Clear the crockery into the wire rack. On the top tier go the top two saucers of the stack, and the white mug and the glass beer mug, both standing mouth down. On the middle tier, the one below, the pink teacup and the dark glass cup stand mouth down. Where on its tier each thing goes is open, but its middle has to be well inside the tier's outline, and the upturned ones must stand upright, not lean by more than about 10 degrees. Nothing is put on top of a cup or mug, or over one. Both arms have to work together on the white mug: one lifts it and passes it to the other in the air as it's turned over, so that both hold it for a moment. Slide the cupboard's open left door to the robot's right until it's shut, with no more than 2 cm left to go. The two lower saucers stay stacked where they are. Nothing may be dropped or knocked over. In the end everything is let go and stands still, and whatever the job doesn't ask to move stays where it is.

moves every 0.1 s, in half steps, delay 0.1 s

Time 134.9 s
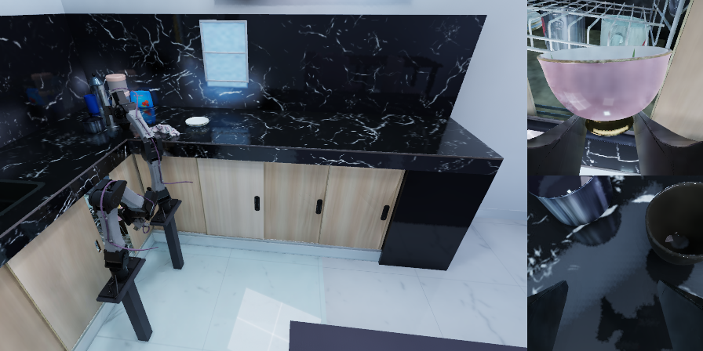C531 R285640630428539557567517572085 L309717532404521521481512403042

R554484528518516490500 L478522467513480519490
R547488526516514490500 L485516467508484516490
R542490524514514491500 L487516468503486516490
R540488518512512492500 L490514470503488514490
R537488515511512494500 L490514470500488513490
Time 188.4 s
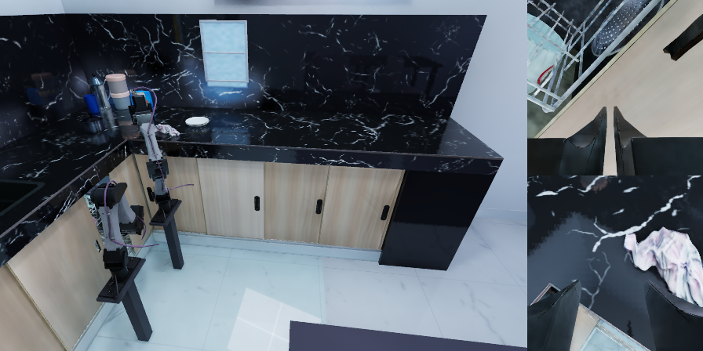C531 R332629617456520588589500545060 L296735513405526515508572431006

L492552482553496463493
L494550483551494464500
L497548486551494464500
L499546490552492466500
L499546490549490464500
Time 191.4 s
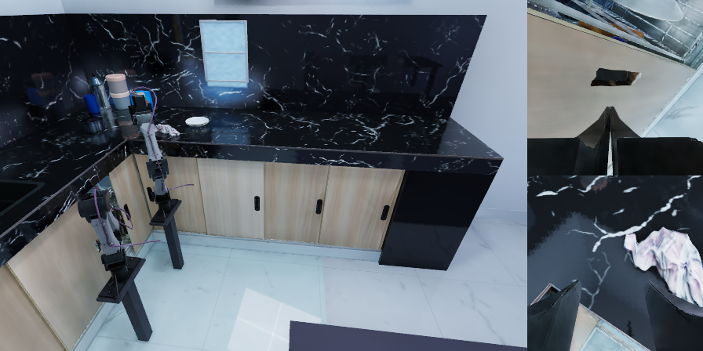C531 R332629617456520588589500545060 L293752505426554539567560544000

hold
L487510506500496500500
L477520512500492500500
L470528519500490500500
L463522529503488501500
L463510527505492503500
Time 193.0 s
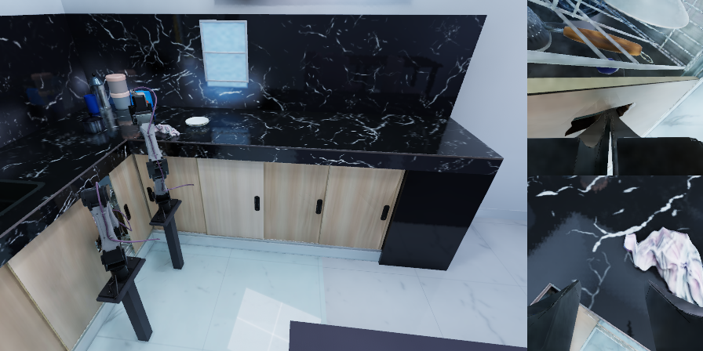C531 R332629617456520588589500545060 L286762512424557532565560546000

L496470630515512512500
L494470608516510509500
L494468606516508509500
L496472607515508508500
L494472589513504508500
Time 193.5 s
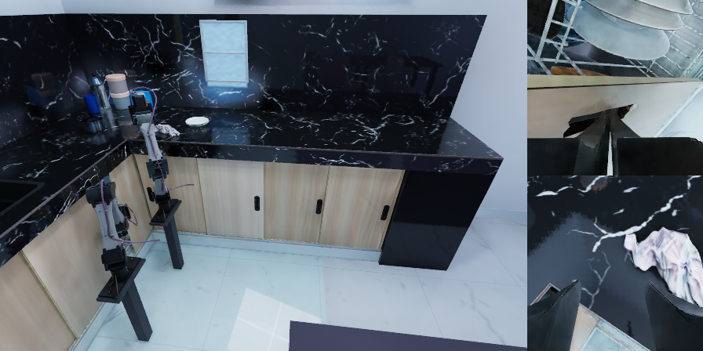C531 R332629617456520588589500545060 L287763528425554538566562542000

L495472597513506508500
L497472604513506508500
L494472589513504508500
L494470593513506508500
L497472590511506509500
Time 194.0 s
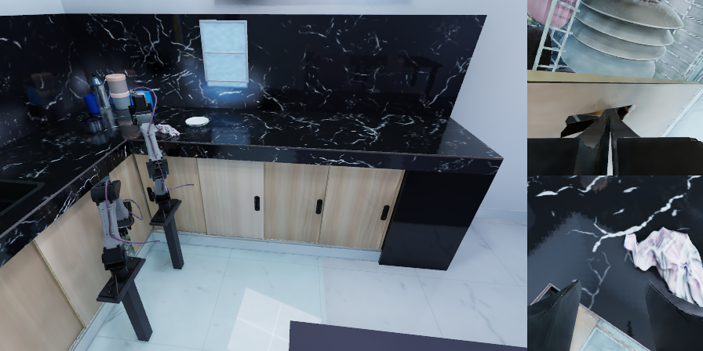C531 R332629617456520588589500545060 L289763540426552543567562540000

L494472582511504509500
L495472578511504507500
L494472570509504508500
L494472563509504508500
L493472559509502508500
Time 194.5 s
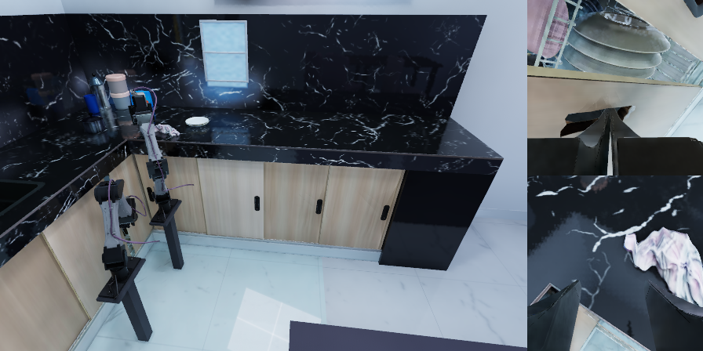C531 R332629617456520588589500545060 L290763550427550546568562540000

L493474553506502506500
L492474551506502506500
L492474545507502508500
L492474545507502508500
L492474545507502508500
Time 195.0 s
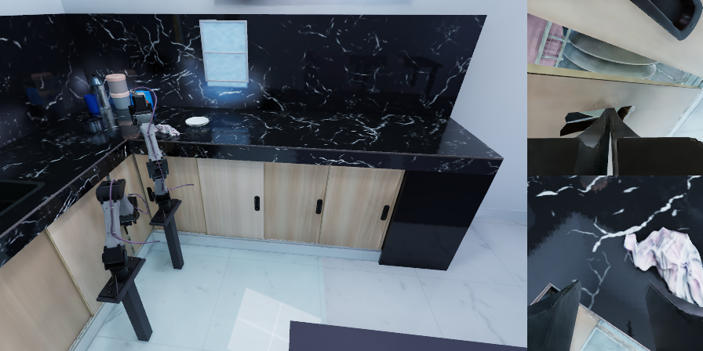C531 R332629617456520588589500545060 L290763555427549548568562539000

L493474547507502508500
L491472541506502506500
L491472535504500507500
L491472530504500507500
L491472530504500507500
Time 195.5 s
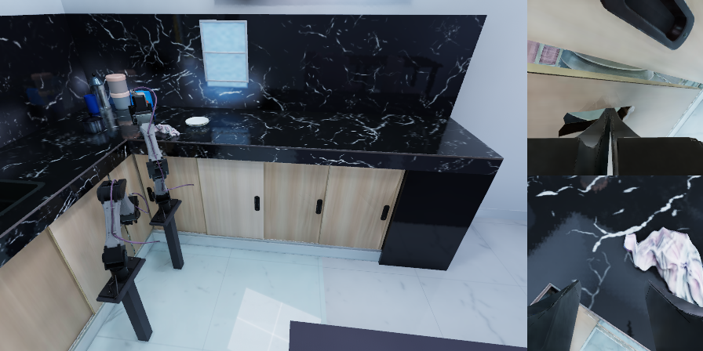C531 R332629617456520588589500545060 L290763557428549549568562539000

L491472530506500506500
L491472530506500506500
L490472527506500506500
L490474520506500506500
L490474514506498506500
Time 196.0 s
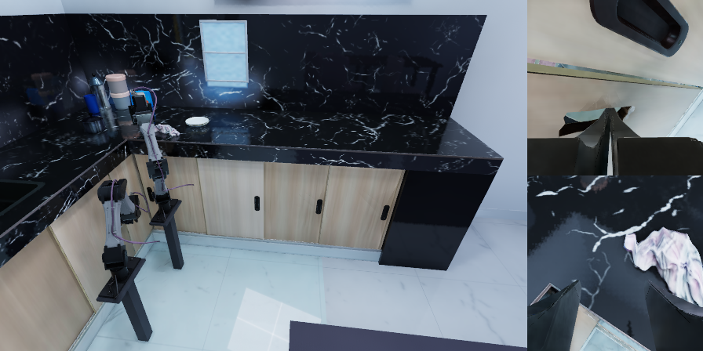C531 R332629617456520588589500545060 L291763560428549549568562538000

L489478510504498505500
L490480508504498505500
L489480506504496505500
L489482504504496505500
L488484502503496503500
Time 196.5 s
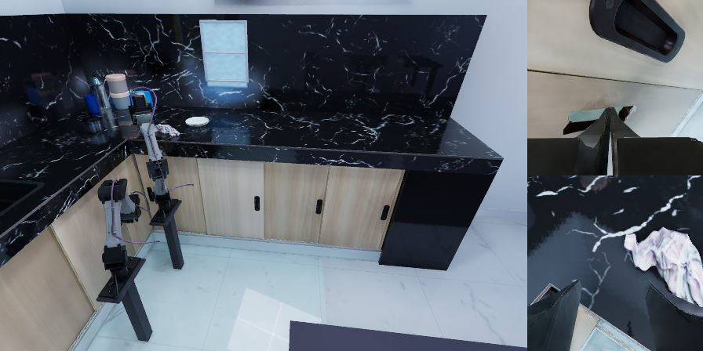C531 R332629617456520588589500545060 L291762561428548550568563538000

L490484501503496503500
L490486501503496503500
L490486501503496503500
L490486501503496503500
L490486501503496503500
L490486501503496503500
L490486501503496503500
L490486501503496503500
L490486501503496503500
L500484494
L510482486503498501500
L520482478500498500500
L530482471
L541474459499500498540
L550474447497502497540
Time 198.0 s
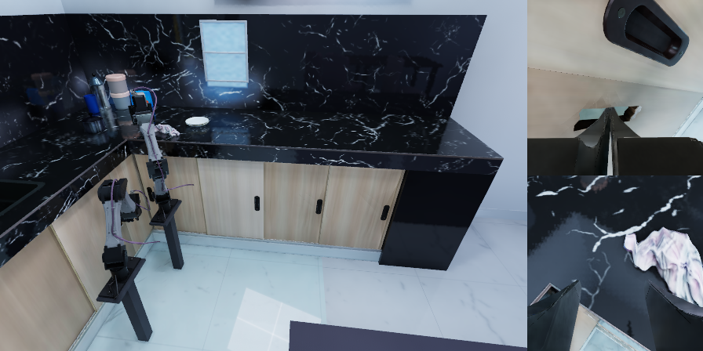C531 R332629617456520588589500545060 L292758561427545550566563540007

L553482433494500496526
L543490420490496497500
L546496419490496495500
L558504421489498493500
L550518436489500491500
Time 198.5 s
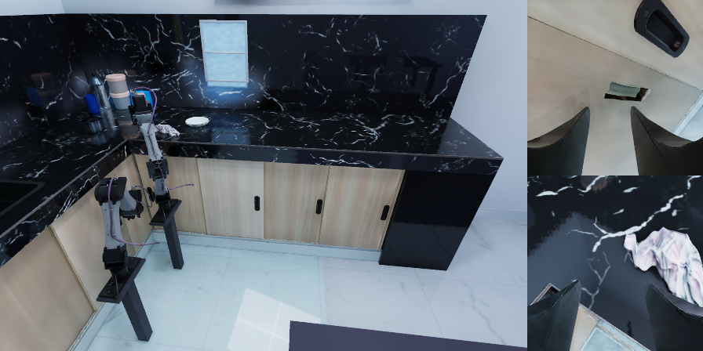C531 R332629617456520588589500545060 L299747555425542552565564542039

L535528448489500491500
L524538452489500491500
L523544454489502491500
L523542456489502491500
L523542456489502491500
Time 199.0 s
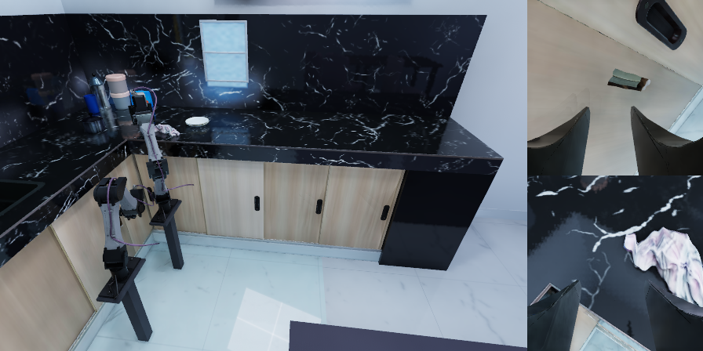C531 R332629617456520588589500545060 L301746554425542551564564542039

L520534466491502492500
L514522478494502494500
L508512491496502495500
L506506498
L504504501
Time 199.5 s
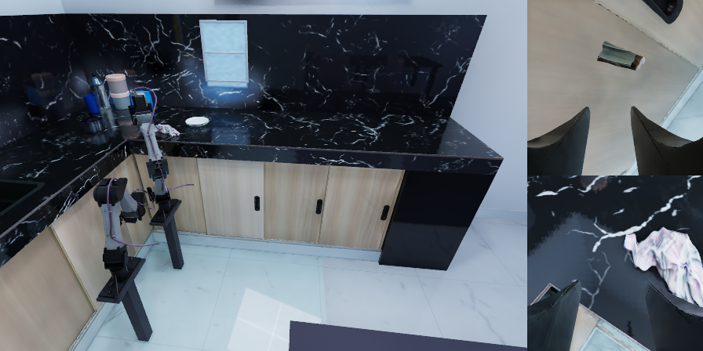C531 R332629617456520588589500545060 L303750549426546549567563540039

L504504499
hold
hold
hold
hold
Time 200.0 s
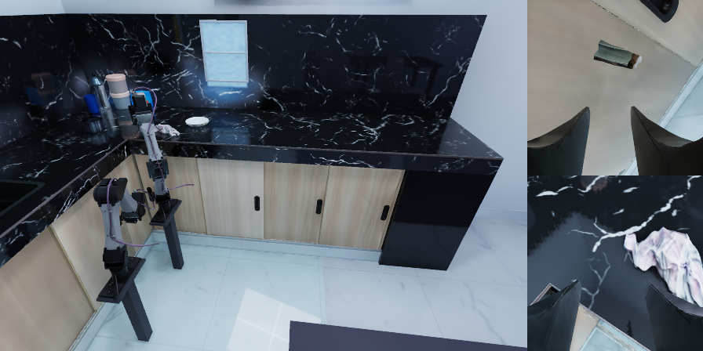C531 R332629617456520588589500545060 L303750549427547550567563539039

hold
hold
hold
hold
hold
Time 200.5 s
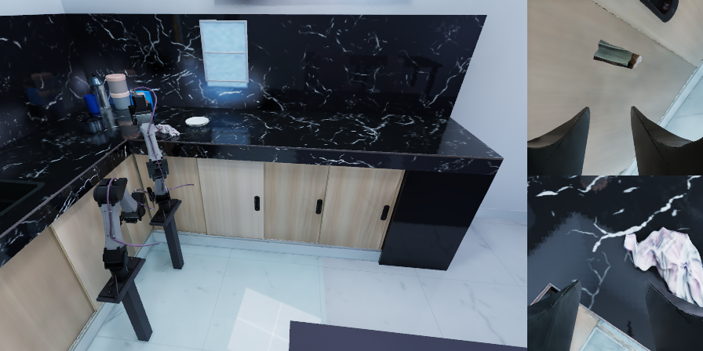C531 R332629617456520588589500545060 L303750549427547550567563539039

hold
hold
hold
hold
hold
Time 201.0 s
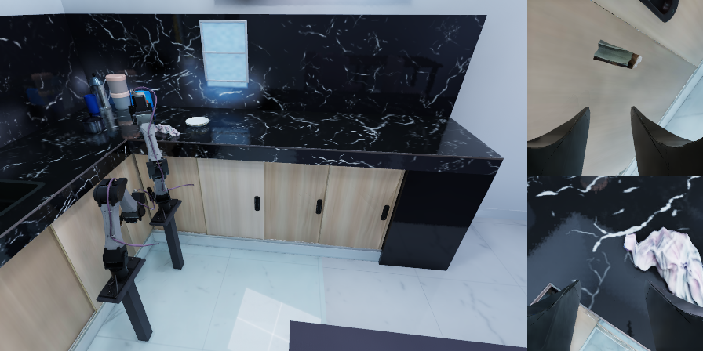C531 R332629617456520588589500545060 L303750549427547550567563539039

done
